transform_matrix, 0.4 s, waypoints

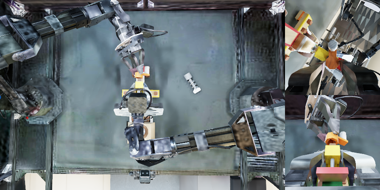R 46 23 171, 88 1 -48, 1 -100 0, 27. L 103 28 171, -89 -40 -24, -1 -51 86, 25. Camera -1 1 700, 4 2 -100, 1 -100 -2
right matrix: 0.479 0.007 0.878 0.046 0.002 -1.000 0.006 0.023 0.878 -0.002 -0.479 0.171; gripper: 0.027
left matrix: 0.465 -0.009 -0.885 0.103 -0.766 -0.506 -0.397 0.028 -0.444 0.862 -0.243 0.171; gripper: 0.025

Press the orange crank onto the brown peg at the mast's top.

right matrix: 0.477 -0.009 0.879 0.048 -0.007 -1.000 -0.006 0.023 0.879 -0.003 -0.477 0.172; gripper: 0.000
left matrix: 0.471 -0.010 -0.882 0.109 -0.556 -0.779 -0.288 0.026 -0.685 0.627 -0.372 0.170; gripper: 0.000
